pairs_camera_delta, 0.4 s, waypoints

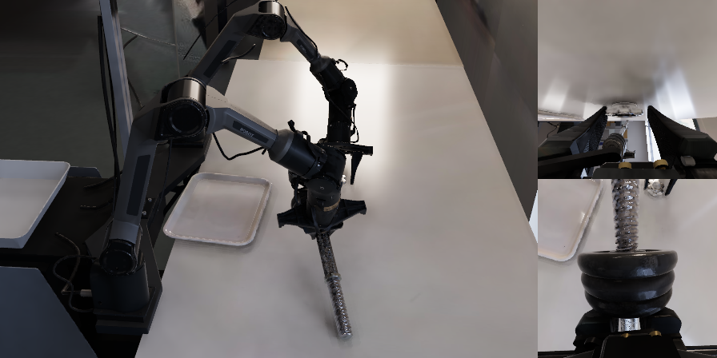R 99 100 1260, 3 52 85, 99 -15 6, 22. L 164 -3 1552, -5 97 -25, 100 4 -5, 64. Camera 841, 0 -85 -53

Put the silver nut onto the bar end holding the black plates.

R: position x=+3 y=-7 z=-2 rotation rx=+1.1 ry=+0.7 rz=-0.2 grip=-22 | L: position x=-4 y=+0 z=-3 rotation rx=-0.9 ry=+0.1 rz=+0.6 grip=+1
